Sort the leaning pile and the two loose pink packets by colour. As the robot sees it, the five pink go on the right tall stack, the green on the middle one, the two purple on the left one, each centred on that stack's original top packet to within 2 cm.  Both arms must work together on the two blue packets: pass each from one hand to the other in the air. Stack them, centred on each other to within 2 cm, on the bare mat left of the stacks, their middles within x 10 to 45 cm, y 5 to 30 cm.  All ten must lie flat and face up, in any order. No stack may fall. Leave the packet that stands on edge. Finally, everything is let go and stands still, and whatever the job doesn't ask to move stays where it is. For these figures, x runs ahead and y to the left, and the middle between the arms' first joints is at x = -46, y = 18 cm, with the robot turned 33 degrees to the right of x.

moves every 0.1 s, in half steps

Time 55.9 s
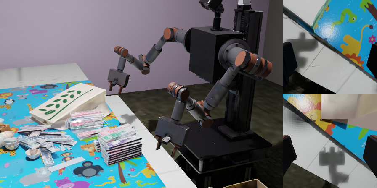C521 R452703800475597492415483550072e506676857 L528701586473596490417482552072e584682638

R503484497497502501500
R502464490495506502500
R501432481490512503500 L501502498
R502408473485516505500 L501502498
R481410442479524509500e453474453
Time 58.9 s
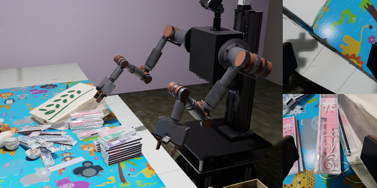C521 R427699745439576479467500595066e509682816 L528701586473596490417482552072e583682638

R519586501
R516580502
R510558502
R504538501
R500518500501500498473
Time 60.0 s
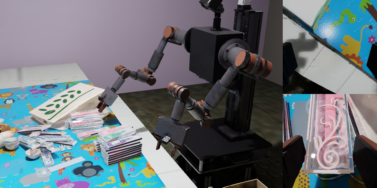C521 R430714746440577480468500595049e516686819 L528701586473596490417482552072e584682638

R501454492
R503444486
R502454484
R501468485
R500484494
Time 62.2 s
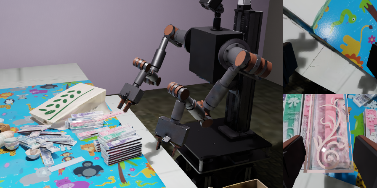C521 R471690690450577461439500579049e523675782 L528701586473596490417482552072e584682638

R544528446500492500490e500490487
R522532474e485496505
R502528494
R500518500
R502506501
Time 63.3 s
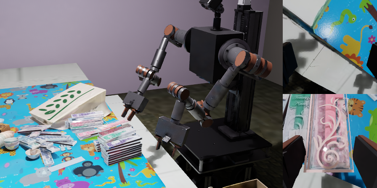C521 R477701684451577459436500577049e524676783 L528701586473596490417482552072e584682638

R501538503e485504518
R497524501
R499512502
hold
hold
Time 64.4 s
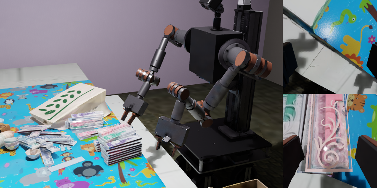C521 R477707684451577460436500577055e523677786 L528701586473596490417482552072e584682638

hold
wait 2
R504484506
R510468512
R485460539500504500512
R459460566500510500512
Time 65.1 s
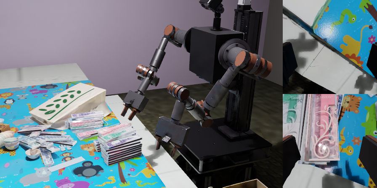C521 R478701688451577460437500578063e521677788 L528701586473596490417482552072e584682638

R429474587499514502500
R414490594499516502500
R407496600500518500500
R405496601500518500500
R406496599502518501500
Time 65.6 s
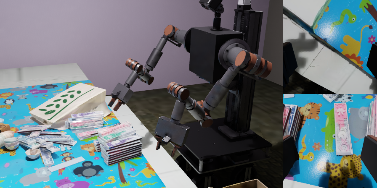C521 R453697716444577469451500587067e511678804 L528701586473596490417482552072e584682638

R404494603502518501500
R411494597500518500500
R411494595500518500500
R428494580502514501500
R441496566502510501500
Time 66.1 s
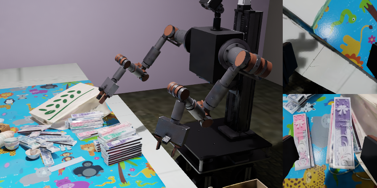C521 R431695739440577478465500594067e503677817 L528701586473596490417482552072e584682638

R458498544500508500500
R471498532500506500500
R486498514
R496500505
hold
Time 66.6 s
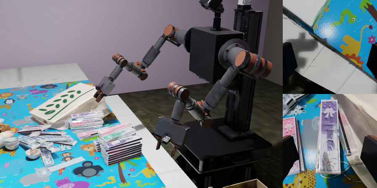C521 R426695745440577480468500595067e501677820 L528701586473596490417482552072e584682638

hold
R504516501
R509530503
R519558507
R524578509
R523584508
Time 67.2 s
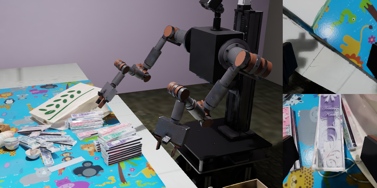C521 R430708746440577479467500595067e507681824 L528701586473596490417482552072e584682638

R517576506
R509554503
R504536501
R500518500500498500473
R502504501500498500473
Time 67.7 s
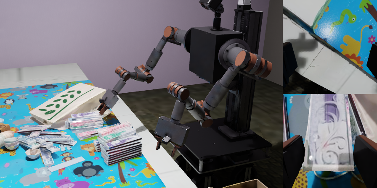C521 R431718746440577479467500594049e511684826 L528701586473596490417482552072e584682638

R502500501500500500490
R499500502500500500491
R500500500500500500491
R500486500
R501472498
R501454492
R502444488
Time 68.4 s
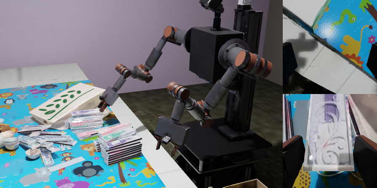C521 R432711746440577480467499594049e509683825 L528701586473596490417482552072e584682638

R501452485
R503468486
R501484492
R499494497
hold
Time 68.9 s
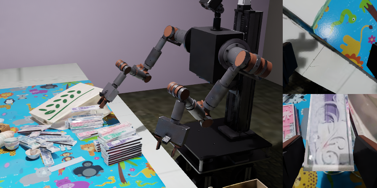C521 R432706743440577479467500594049e507681822 L528701586473596490417482552072e584682638

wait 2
R512496490 L496490511499502497500
R525490477500498500490 L489480524
R548480456500494500490 L478460543498506495500
R566474441500492500490 L471444562497510490500e463476497
R584466424498492499490 L459432576496512488500e451466499
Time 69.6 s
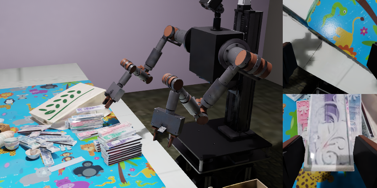C521 R442702735441577477463499593049e509681816 L525693595478597490417487555072e578679640

R593462417498492499490 L455426586494516487500
R594462413499490502490 L450432595495516490500
R596464414499490502490 L449440598496514492500
R598472413498488499490 L448452606498516493500
R599478411498488499490 L446464610500516494500e466464506
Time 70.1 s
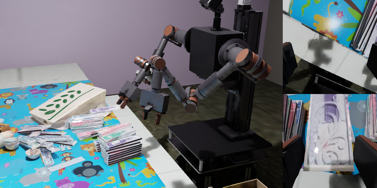C521 R470693711443577471454500589049e519680796 L511676624487599489426497567072e564665648

R600486413500490500490 L446478610500516494500
R601492412500490500490 L444486611500518496500
R595496416498490499490 L447494608501518496500
R594496420498490499490 L446498610503518497500
R578498433500492500490 L448500605501516496500
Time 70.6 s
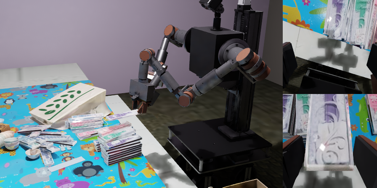C521 R495692690446577467447499585049e530676780 L496675654490599493437499578072e557657648

R563500446500494500490e502474465 L455502598501516496500e465450491
R544498463e485476477 L463512576501512496500
R524496475500496500490 L471524555501508498500
R512498490 L482524538
R505498498 L490522520501504498500e491492479
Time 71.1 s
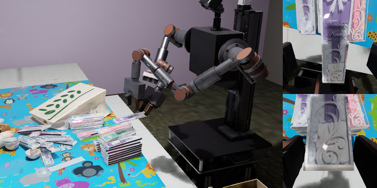C521 R503692682447577465445500584049e530672775 L488679671491600496444499583072e552650648

Re479490499 L497512508e491494478
Re478490501
R496498500
hold
hold
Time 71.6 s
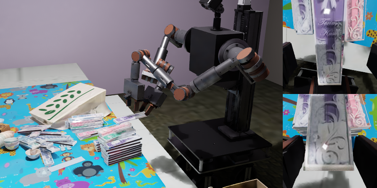C521 R503691682447577465445500583049e528671775 L488680672492600496445499584072e552649645

hold
hold
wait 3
L500516500
L503532499
L505548498
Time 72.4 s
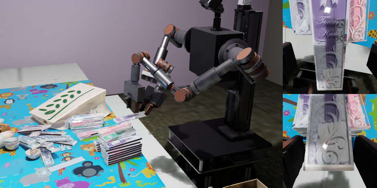C521 R503691682447577464445500583049e528671775 L488685672492600496445499583072e552651644

L504562495e506524460
L503552497e500514453
L503534492
L501516498497500501471
L502506501498500499471
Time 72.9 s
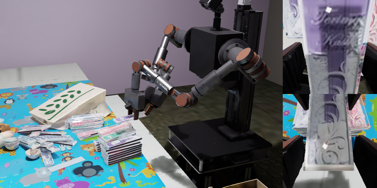C521 R503691682447577464445500583049e528671775 L488694671492600495445499583053e554655639

L500500500500500500490e497496490
L500498500500500500494e497496490
L501500498500498500494
L500500500500498500494
L500500500500500500504
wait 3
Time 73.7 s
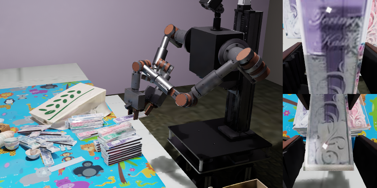C521 R503691682447577464444500583049e528671775 L488694671492600495445499583050e553654638

R500500500500500500514
R500502500500500500511
hold
hold
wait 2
R514500509500500500507
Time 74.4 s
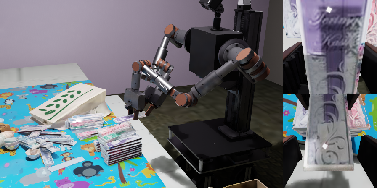C521 R503691682447577465445500583062e528671776 L488694671492600495444499583050e553654637

R527500519500500500507
R525502548500502500500 L495500485
R513504575500506500500e473520543 L492500469e488486453
R457510576500510500500e448514555 L485502441e487484431
R403510571501510503500 L476502410
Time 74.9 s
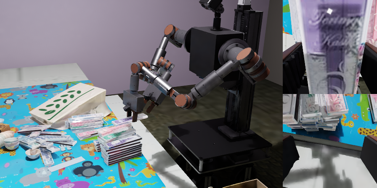C521 R505693696446578467448500586066e524675783 L487695665492600495445500583050e552652630

R386508571501512503500 L474500403
R384510570500512500500 L472500396500502500500
R386510571500512500500 L477516417
R386510573502512501500 L484532441
R386510571502512501500 L493532472
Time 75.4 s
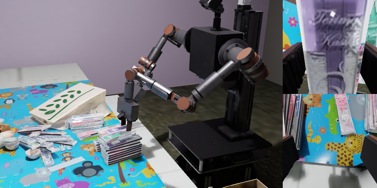C521 R471695717442577475459499591066e508676802 L480698642491599495446499584050e552651616

R384508572500512500500 L501530492
R389508570500512500500 L502516501
R386510573500514500500e474496554 L500506500
R393508569502512501500e479496545
R401510566502510501500
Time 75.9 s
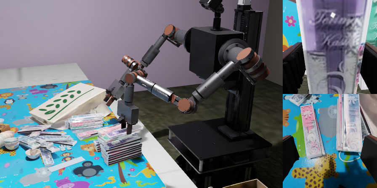C521 R444697733439577480468499595066e500674816 L480702642492600496445499584050e553653615

R419508553500510500500
R429506546500508500500
R450502531
R469502520500504500500
R486502510
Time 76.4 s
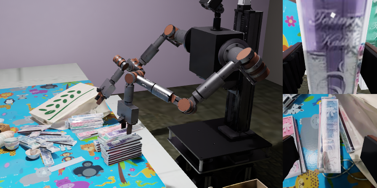C521 R428698743438577484474499596066e496672823 L480702642492600496445499584050e553653615

R497502503
hold
hold
R504514501 L502514501
R508530503 L504526501
R518558504 L504540501
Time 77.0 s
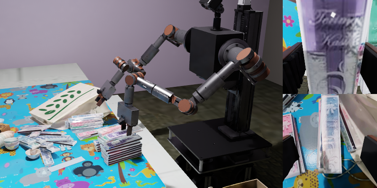C521 R428701743438577483474500596066e497673824 L480704642491600496445499584050e554654615

R526578505 L502550501
R523582506 L503542499
R516574504 L503530499
R508554501 L502514501500500500514
R504536501 L500502500500500500506
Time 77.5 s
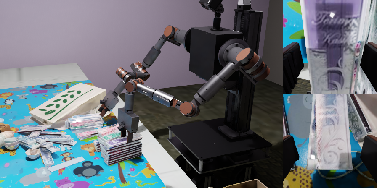C521 R432719744438577484474500597066e505679827 L481713642492600496445499584058e556657616

R502518501501500498473 L500482500
R502504501501500498473 L500464500
R500484500500500500490 L497432501500500500516
R501472498500500500491 L500406500500500500516
R501456492499500502491e495496483 L496406500
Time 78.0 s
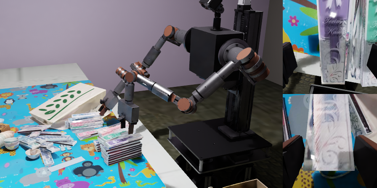C521 R433718744439577484474500597049e504679826 L481698641492600495446500584072e553651615

R503442486e492492476 L496416500
R504454484 L497438501
R501470485 L497460501
R501486492 L500482500
R499496497 L500494500
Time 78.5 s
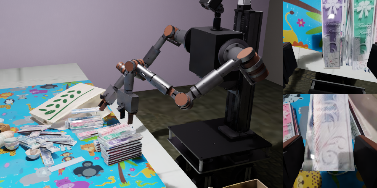C521 R433709741438577483474500597049e503678823 L480686641492599495446500584072e550646615

hold
hold
R512494490 L502488511
R525488479500498500490 L504478523
R548476458500492500490 L509458550
R565470445500490500490 L515444569
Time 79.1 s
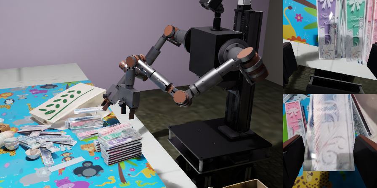C521 R438706737439577483472499596049e504678819 L482681646492600495445500583072e548644619

R580460427500490500490 L519456592
R589456422500488500490 L524474603500498500500
R594456418498486499490 L520498591
R595458416498486499490 L516520572e498500523
R596464414500488500490e542496422 L511530538e500502496
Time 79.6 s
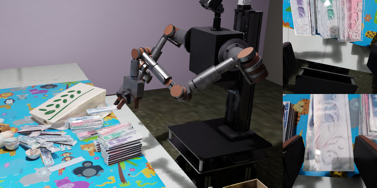C521 R464695715441577475460499592049e510676801 L487677671492600496445499583072e546641632

R598472415500488500490e550496423 L504530512
R602484414498486499490 L500516504
R602492414498486499490 L502504501
R596496418500486500490 Le493488478
R592498423500488500490 Le492484476
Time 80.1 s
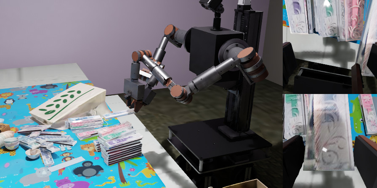C521 R490692693445577469450499586049e522674783 L488680672492600495445500583072e546641630

R577498435500490500490 L498498495
R563498446500492500490e513478464
R546498464498494499490e498480478
R529496474 Le495486479
R512500490 Le494488481
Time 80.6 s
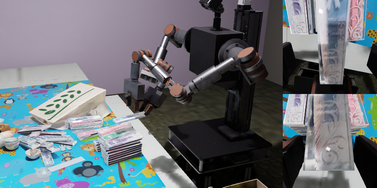C521 R503692683447577466445500584049e526670775 L488680672492600495445499583072e545639628

R503500497
hold
hold
hold
hold
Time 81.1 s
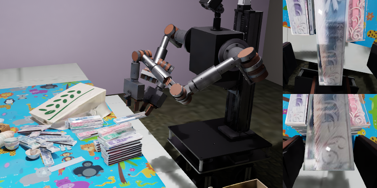C521 R503692682447577465445500584049e527670775 L488680672492600495445500583072e545639628

hold
hold
hold
L502516501
L502532501
L504550500
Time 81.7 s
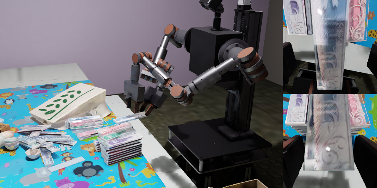C521 R503692682447577465445500584049e527670775 L488684672492600496445499583072e546641627

L506562500500502500500
L504550500
L503536499
L502516501500500500471
L502504501500500500471
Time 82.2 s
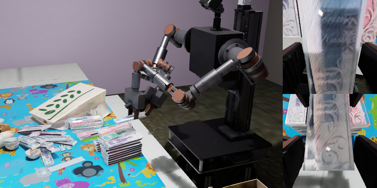C521 R503692682447577466445500584049e527670775 L489694672492600496445499584052e548646626

L500500500500500500490
L500500500500500500494
L500500500500500500494
L500500500500500500494
L500500500500500500504
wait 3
R500500500500498500514
R500500500500498500511
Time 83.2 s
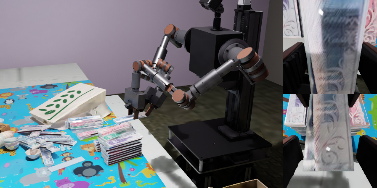C521 R503692683447577466445500584059e527670775 L489694672492600495445499584050e548646626

hold
hold
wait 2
R515500510500500500506
R531500520500500500506
R521504548500504500500 L500502483500502500500
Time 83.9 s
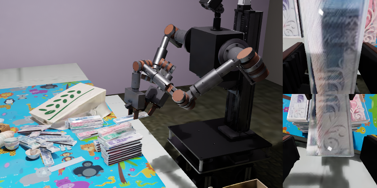C521 R507692686447577465445500583065e526672778 L488694671492600495446499584050e549646625

R504506576500506500500e471520545 L500502466500504500500
R448512577500508500500e446514559 L500504432500506500500
R396512568502510501500 L501504406500508500500
R379514568502514501500 L500506385500510500500
R381514569499512502500 L498506373500512500500
